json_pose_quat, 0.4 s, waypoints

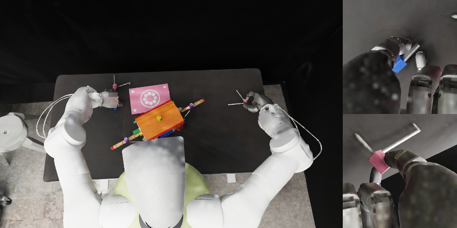R 528 -452 52, 28 41 -87, -81 58 1, 14, tips -38 -82 195, -36 -103 196, -20 -74 103, 1 -77 96, 20 -84 87. L 557 266 13, 41 7 -91, 18 -98 0, 15, tips -42 81 196, -41 105 196, -20 74 102, 0 76 96, 18 82 86. Camera 58 -20 1217, 33 -2 -94, -3 -100 1
{"right": {"position": [0.528, -0.452, 0.052], "rotation": [0.228, -0.440, 0.859, 0.125], "gripper": 0.014, "thumb": [-0.038, -0.082, 0.195], "index": [-0.036, -0.103, 0.196], "middle": [-0.020, -0.074, 0.103], "ring": [0.001, -0.077, 0.096], "little": [0.020, -0.084, 0.087]}, "left": {"position": [0.557, 0.266, 0.013], "rotation": [0.019, -0.973, -0.087, -0.212], "gripper": 0.015, "thumb": [-0.042, 0.081, 0.196], "index": [-0.041, 0.105, 0.196], "middle": [-0.020, 0.074, 0.102], "ring": [0.000, 0.076, 0.096], "little": [0.018, 0.082, 0.086]}}

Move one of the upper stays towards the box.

{"right": {"rotation": [0.227, -0.440, 0.860, 0.126], "gripper": 0.000, "thumb": [-0.038, -0.082, 0.196]}, "left": {"position": [0.557, 0.264, 0.011], "rotation": [0.019, -0.974, -0.087, -0.208], "gripper": 0.007, "thumb": [-0.040, 0.085, 0.193], "index": [-0.039, 0.100, 0.194]}}
